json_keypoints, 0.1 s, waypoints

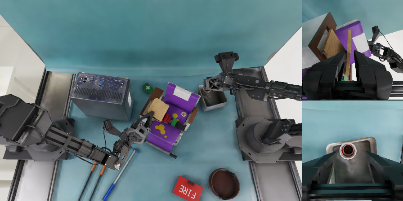R 243 -273 120, 50 8 -86, 15 -99 0, 48. L 54 20 210, 84 -55 -3, -17 -31 93, 12. Camera -189 14 860, 42 1 -91, 1 -100 0
{"right": {"points": [182.9, -282.8, 223.3, 238.3, -239.6, 120.1, 248.5, -307.2, 119.9]}, "left": {"points": [-46.5, 85.9, 213.7, 51.1, 15.0, 224.5, 56.5, 25.1, 194.6]}}

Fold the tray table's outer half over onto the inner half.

{"right": {"points": [183.2, -282.7, 222.9, 237.8, -238.8, 119.6, 248.7, -306.8, 119.4]}, "left": {"points": [-66.7, 98.2, 206.0, 30.8, 27.1, 215.8, 36.6, 38.2, 186.7]}}
